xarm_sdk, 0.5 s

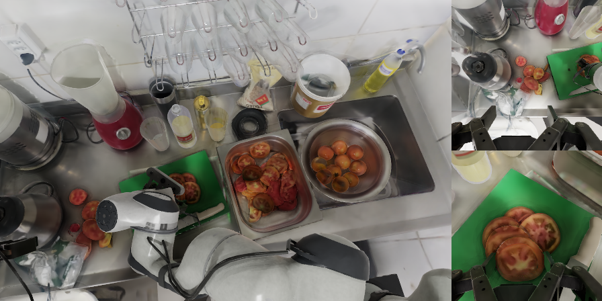R 433 240 265, 26 -31 -91, -69 -72 6, 80. L 313 552 567, 26 -1 -97, 0 -100 1, 88. Camera 222 97 1207, 35 -5 -94, -16 -99 0
right.set_servo_cartesian([433.4, 240.3, 265.2, 176.5, -23.6, -42.1])
right.set_gripper_position(774)
left.set_servo_cartesian([313.0, 551.6, 566.8, 179.6, -14.9, 0.1])
left.set_gripper_position(850)

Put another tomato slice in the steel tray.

right.set_servo_cartesian([421.0, 186.9, 349.2, 176.3, -23.5, -42.1])
right.set_gripper_position(770)
left.set_servo_cartesian([313.1, 551.6, 566.7, 179.7, -14.9, 0.1])
left.set_gripper_position(845)
